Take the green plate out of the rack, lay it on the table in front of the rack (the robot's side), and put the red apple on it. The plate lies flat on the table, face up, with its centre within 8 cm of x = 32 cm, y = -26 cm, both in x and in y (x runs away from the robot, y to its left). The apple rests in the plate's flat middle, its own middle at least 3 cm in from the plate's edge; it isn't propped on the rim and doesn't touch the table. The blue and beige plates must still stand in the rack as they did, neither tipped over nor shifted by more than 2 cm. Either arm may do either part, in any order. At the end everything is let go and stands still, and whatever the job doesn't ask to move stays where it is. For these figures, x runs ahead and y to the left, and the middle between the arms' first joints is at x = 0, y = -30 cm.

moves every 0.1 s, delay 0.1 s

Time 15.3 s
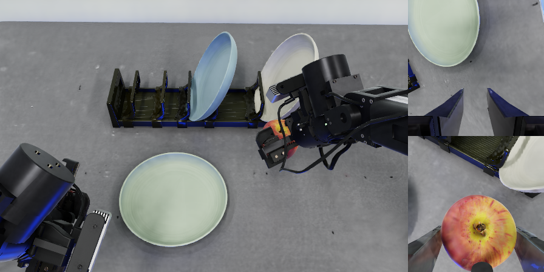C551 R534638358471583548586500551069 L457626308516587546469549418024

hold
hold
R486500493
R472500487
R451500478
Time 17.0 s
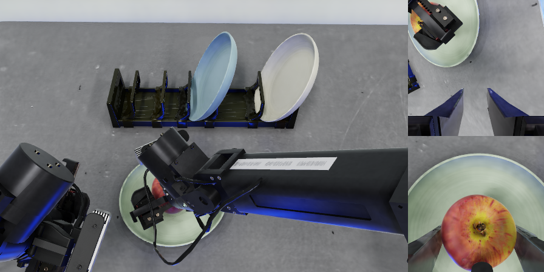C551 R485649336472583548586500551069 L457626308516587546469548418024

R501502501501500500522
R501502501500500499516
hold
R501502500
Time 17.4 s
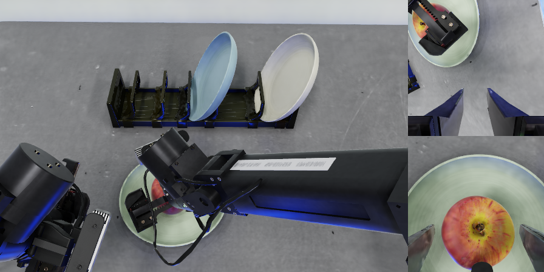C551 R484649337471582549586500551089 L457626308516587546469549418024

R501504499
R501503499
R501502500
hold
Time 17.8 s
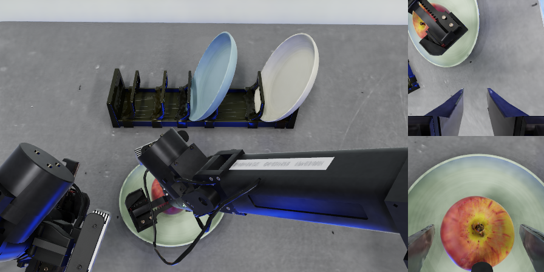C551 R485649337472583549586499551089 L457626308516587546469549418024

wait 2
R504489493
R508477487
R512461481
R513454476
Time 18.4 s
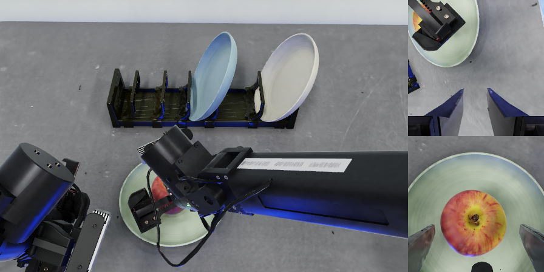C551 R487644334473583549586499551089 L457626308516587546469549418024

R513461478
R511471484
R507486492
R503494497
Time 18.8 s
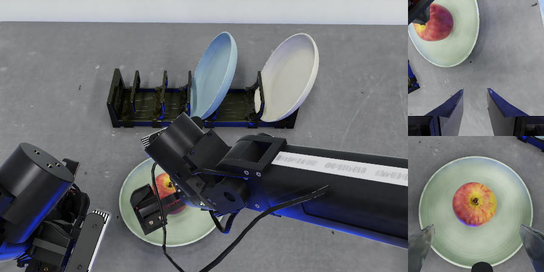C551 R491631327472583549586499551089 L457626308516587546469549418024

R500498499
R499498499
R499497500
R499497500
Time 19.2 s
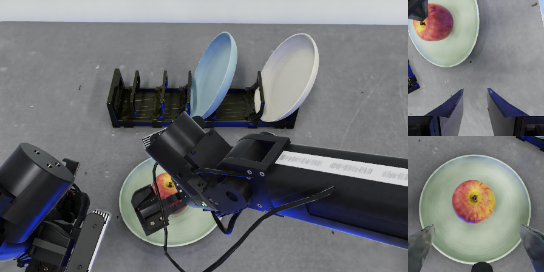C551 R491630327473583549586498551089 L457626308516587546469549418024

R500498500
hold
hold
hold
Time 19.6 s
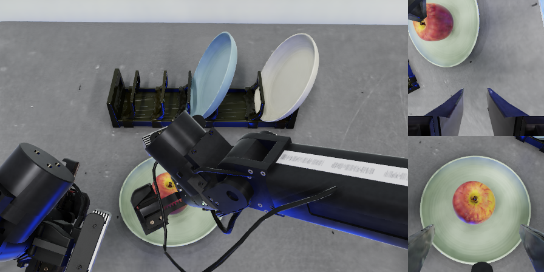C551 R491630327472583549586499551089 L457626308516587546469549418024

hold
hold
hold
hold
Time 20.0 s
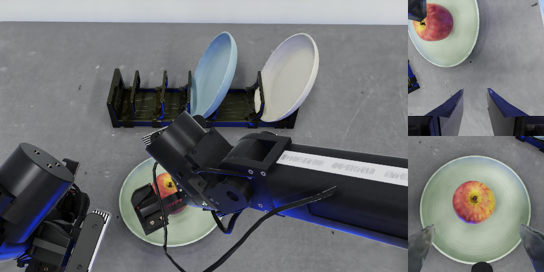C551 R491630327472583549586499550089 L457626308516587546469549418024

hold
hold
hold
hold
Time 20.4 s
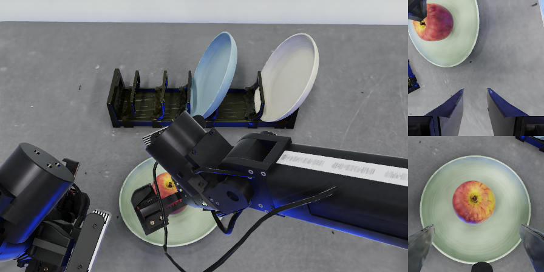C551 R491630327473583549586499550089 L457626308516587546469549418024

hold
hold
hold
hold
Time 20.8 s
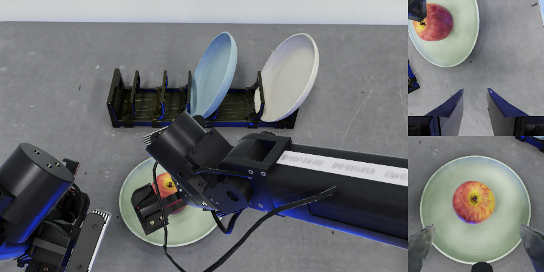C551 R491630327472583549586499550089 L457626308516587546469549418024

done
